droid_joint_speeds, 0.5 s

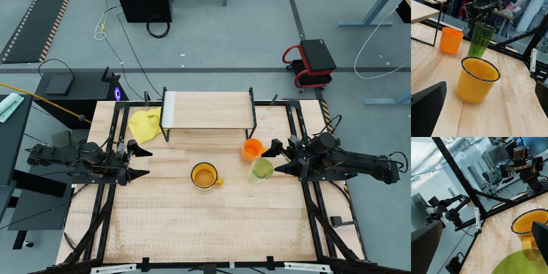R joints -13 5 1 12 -29 35, -31 -219 225, -28 95 11, 79 29 -54, 80. L joints -8 0 8 -18 -5 -23, -18 231 188, -4 -98 -17, -94 -3 35, 80. Camera -255 19 914, 43 -1 -90, -1 -100 0

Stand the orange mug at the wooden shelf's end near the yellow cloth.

[-0.09, 0.20, 0.20, -0.31, 0.14, -0.22, 0.00, 0.00, 0.00, 0.00, 0.00, 0.00, 0.00, 0.00]
